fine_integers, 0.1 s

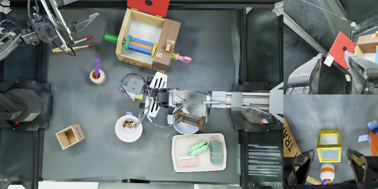R 48 -11 85, 12 40 -91, -96 30 1, 64. L 261 135 351, 40 -91 -7, -76 -28 -59, 39. Camera -8 -1 910, 6 0 -100, 1 -100 0
4765,-1114,8531,-16421,22314,3695,6388,26134,13461,35093,12946,-16213,18616,3896

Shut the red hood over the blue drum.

4771,-1096,8543,-16424,22305,3695,6417,29029,12706,35107,12648,-15011,17165,4004
